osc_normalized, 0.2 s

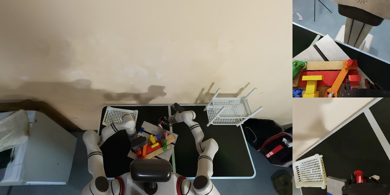R 466 -96 102, 20 46 -86, -35 -79 -50, 21. L 239 79 169, -31 -15 -94, -43 90 0, 43. Camera -12 21 1329, 50 0 -87, 0 -100 0

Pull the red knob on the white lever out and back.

[0.013, 0.025, -0.011, 0.000, 0.000, 0.000, 1.00, 0.000, 0.000, 0.000, 0.000, 0.000, 0.000, -0.36]
